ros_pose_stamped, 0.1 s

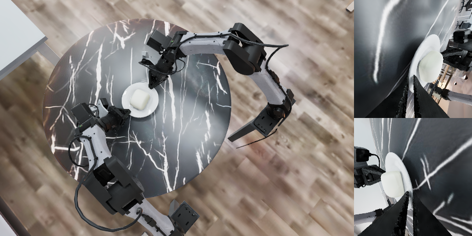R 452 -42 32, 1 75 -66, -1 -66 -75, 10. L 444 109 31, 2 -74 -67, 3 -67 74, 11. Camera 136 147 910, 16 -18 -97, -73 -68 0
right_pose: {position: {x: 0.4523, y: -0.0422, z: 0.0319}, orientation: {x: -0.911, y: 0.007, z: -0.004, w: 0.412}}
right_gripper: {position: 0.0101}
left_pose: {position: {x: 0.4442, y: 0.1089, z: 0.0309}, orientation: {x: 0.913, y: 0.016, z: 0.002, w: 0.408}}
left_gripper: {position: 0.0113}

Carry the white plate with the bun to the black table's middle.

right_pose: {position: {x: 0.4489, y: -0.0390, z: 0.0120}, orientation: {x: -0.915, y: 0.004, z: 0.011, w: 0.404}}
right_gripper: {position: 0.0049}
left_pose: {position: {x: 0.4435, y: 0.1093, z: 0.0118}, orientation: {x: 0.916, y: 0.002, z: -0.009, w: 0.401}}
left_gripper: {position: 0.0065}
